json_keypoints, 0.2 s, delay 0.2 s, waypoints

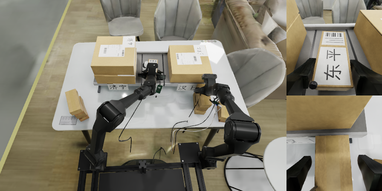R 364 -324 131, 50 -2 -86, -3 -100 1, 83. L 474 -9 185, 86 -10 -50, -12 -99 -1, 60. Camera -136 49 954, 50 0 -87, -1 -100 -1
{"right": {"points": [303.5, -321.2, 234.2, 365.7, -272.4, 130.3, 362.4, -375.2, 130.9]}, "left": {"points": [371.1, 2.2, 244.8, 469.5, -49.1, 184.2, 478.9, 30.1, 184.9]}}

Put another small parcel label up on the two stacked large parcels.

{"right": {"points": [308.6, -321.8, 221.0, 369.6, -287.5, 117.3, 368.0, -358.4, 117.2]}, "left": {"points": [374.4, -2.2, 228.5, 470.6, -50.9, 165.5, 480.3, 17.3, 165.2]}}
